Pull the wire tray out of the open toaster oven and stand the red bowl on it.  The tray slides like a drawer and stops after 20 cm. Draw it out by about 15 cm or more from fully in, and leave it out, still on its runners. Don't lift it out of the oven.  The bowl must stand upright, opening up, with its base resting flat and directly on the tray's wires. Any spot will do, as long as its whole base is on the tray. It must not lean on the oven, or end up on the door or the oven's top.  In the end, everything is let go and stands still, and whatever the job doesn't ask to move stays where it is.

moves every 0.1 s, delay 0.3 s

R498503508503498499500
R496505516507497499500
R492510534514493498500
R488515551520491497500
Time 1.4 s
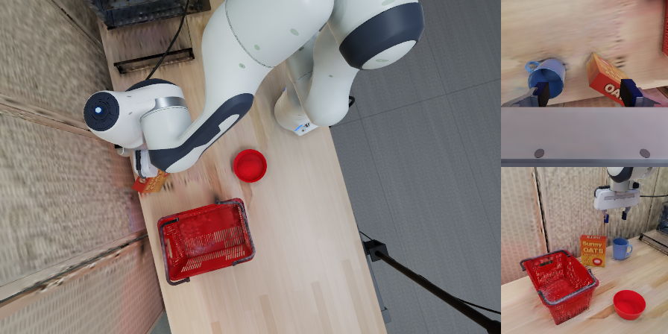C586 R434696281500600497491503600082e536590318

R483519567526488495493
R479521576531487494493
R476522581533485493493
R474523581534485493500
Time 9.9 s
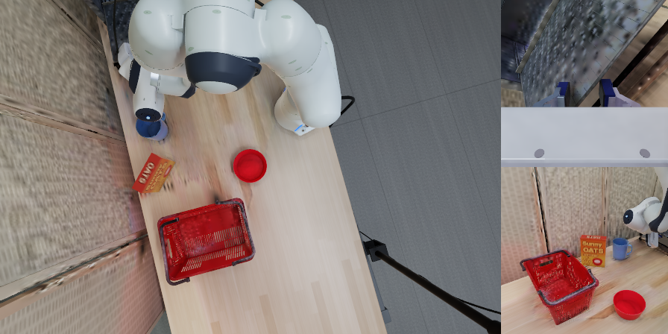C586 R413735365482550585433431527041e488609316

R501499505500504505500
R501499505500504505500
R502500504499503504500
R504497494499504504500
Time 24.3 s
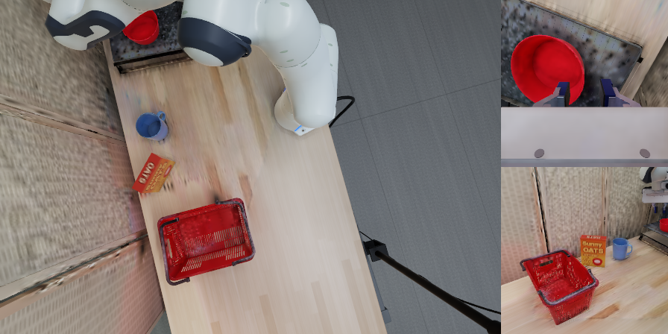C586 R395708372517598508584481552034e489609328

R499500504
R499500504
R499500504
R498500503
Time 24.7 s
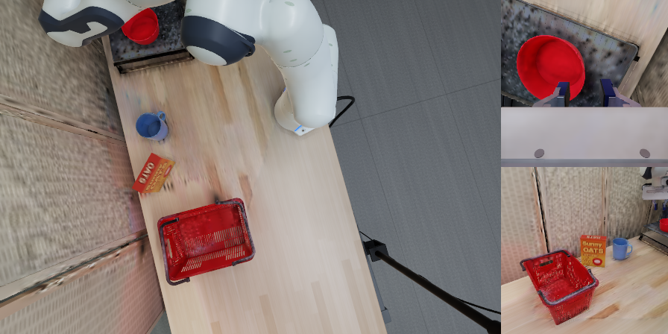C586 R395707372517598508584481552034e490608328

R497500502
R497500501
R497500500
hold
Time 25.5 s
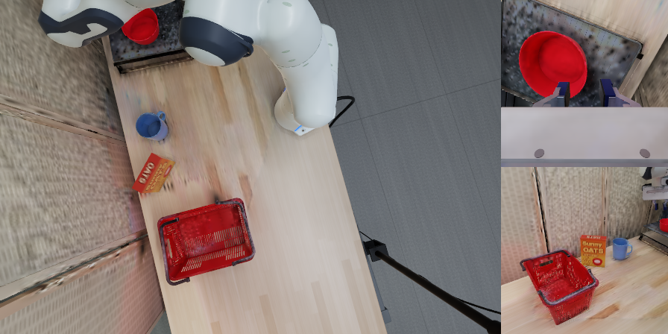C586 R395707373518598510583479552034e489608328

hold
hold
hold
hold
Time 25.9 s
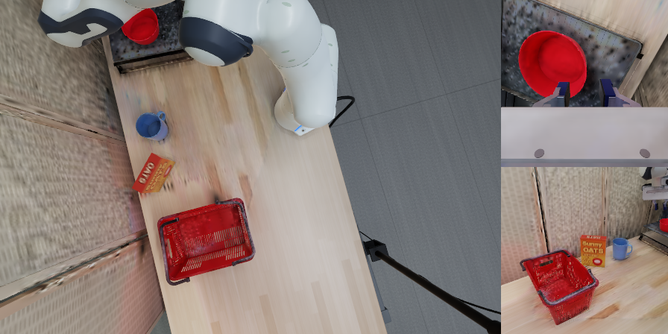C586 R395707373518598510583479552034e489608328

hold
hold
hold
hold
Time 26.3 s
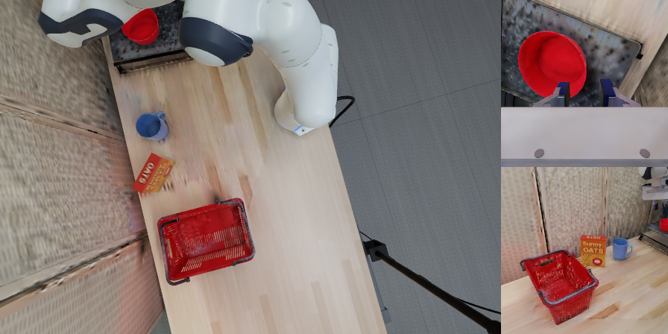C586 R394707373518598510583479552034e489608328

hold
hold
hold
hold
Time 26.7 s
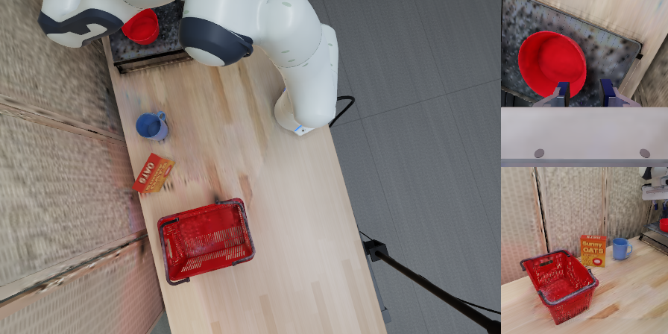C586 R394707373518598510583479552034e489608328

done
